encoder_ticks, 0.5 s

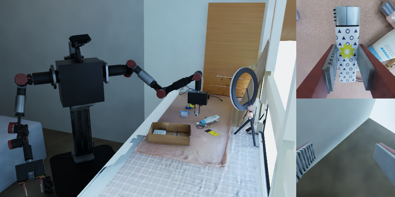R joints 112 -78 -86 -76 17 53 -8, 607 -390 -91, 74 2 -68, 0 -100 -3, 70. L joints -136 -58 58 -67 4 119 -87, 393 777 75, 2 1 -100, 72 69 2, 21. Torso joints 441. Base. Head 28 46. Camera 1875 -319 843, -85 40 -34, 42 91 0
3324,1158,1072,1178,2243,2647,1952,70,499,1394,2704,1288,2099,3407,1057,21,441,0,0,2048,2367,2570

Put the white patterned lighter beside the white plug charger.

3324,1158,1072,1178,2243,2647,1952,70,581,1399,2720,1191,2002,3435,1205,10,441,0,0,2048,2366,2570
